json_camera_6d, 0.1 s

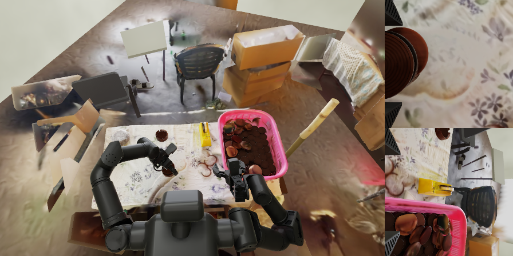R 180 185 1168, -14 -35 93, 98 -17 8, 108. L -151 274 1419, 10 47 87, 74 55 -39, 108. Camera 1348, -1 -57 -82
{"right": {"position": [0.180, 0.185, 1.168], "rotation": [-0.131, -0.922, -0.363, 0.981, -0.173, 0.085], "gripper": 0.108}, "left": {"position": [-0.151, 0.274, 1.419], "rotation": [0.665, -0.686, 0.295, 0.739, 0.552, -0.385], "gripper": 0.108}}

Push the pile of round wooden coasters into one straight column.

{"right": {"position": [0.180, 0.185, 1.168], "rotation": [-0.131, -0.922, -0.363, 0.981, -0.173, 0.085], "gripper": 0.108}, "left": {"position": [-0.150, 0.277, 1.418], "rotation": [0.783, -0.581, 0.222, 0.611, 0.650, -0.451], "gripper": 0.108}}
